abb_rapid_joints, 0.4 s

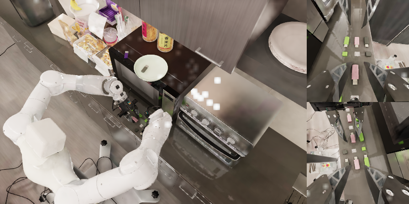R joints 35 -62 -59 -84 79 15 45, 488 -112 80, 7 37 -93, 99 -15 1, 32. L joints 5 -54 9 -80 -51 25 -48, 477 -6 36, 2 -62 -78, -100 -3 0, 32. Camera 123 -486 1242, 37 35 -86, 69 -72 0
T_ROB_R: MoveAbsJ [34.7,-62.2,-59.0,-84.0,79.2,15.4,44.8], vmax, fine, tool0;
T_ROB_R: g_MoveTo 32.4;
T_ROB_L: MoveAbsJ [5.3,-54.3,9.0,-79.5,-51.3,24.9,-47.9], vmax, fine, tool0;
T_ROB_L: g_MoveTo 32.0;

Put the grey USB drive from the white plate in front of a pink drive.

T_ROB_R: MoveAbsJ [39.6,-60.9,-53.4,-88.0,84.4,27.9,41.3], vmax, fine, tool0;
T_ROB_R: g_MoveTo 32.9;
T_ROB_L: MoveAbsJ [4.1,-51.3,9.5,-81.8,-50.6,25.1,-49.2], vmax, fine, tool0;
T_ROB_L: g_MoveTo 32.6;
